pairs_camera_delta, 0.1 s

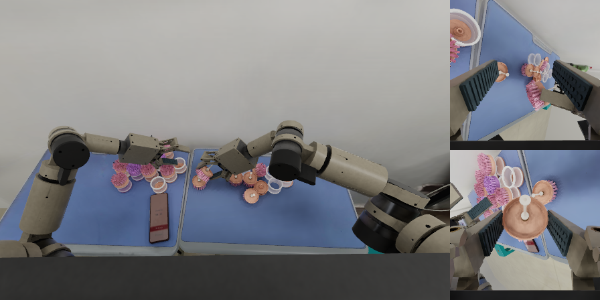R -59 68 678, -64 34 69, 70 63 34, 50. L -142 20 697, 69 14 71, 64 -58 -51, 64. Base. Head 0 53. Camera 721, 0 -60 -80

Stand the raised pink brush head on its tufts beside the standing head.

R: position x=-2 y=+6 z=+3 rotation rx=+6.1 ry=-1.5 rz=-5.6 grip=-15 | L: position x=-7 y=+3 z=+5 rotation rx=-1.1 ry=-4.5 rz=+2.2 grip=+1 | base forward=+0 left=+0 turn_left=+0.0 | head pan=+0.0 tilt=-0.2
